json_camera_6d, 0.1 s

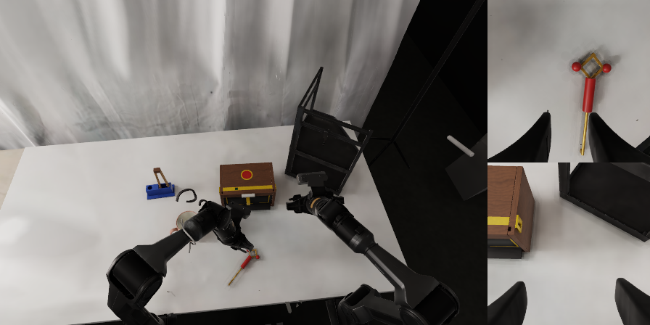R 203 113 934, -3 -4 100, 99 -11 3, 71. L -26 261 975, 23 56 79, 81 35 -48, 32. Camera 1057, -1 -57 -82
{"right": {"position": [0.203, 0.113, 0.934], "rotation": [-0.110, -0.993, -0.045, 0.993, -0.111, 0.027], "gripper": 0.071}, "left": {"position": [-0.026, 0.261, 0.975], "rotation": [0.548, -0.747, 0.376, 0.806, 0.350, -0.478], "gripper": 0.032}}

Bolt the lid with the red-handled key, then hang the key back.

{"right": {"position": [0.229, 0.123, 0.914], "rotation": [-0.134, -0.987, -0.087, 0.987, -0.140, 0.076], "gripper": 0.072}, "left": {"position": [-0.004, 0.295, 0.984], "rotation": [0.612, -0.655, 0.443, 0.771, 0.373, -0.516], "gripper": 0.031}}
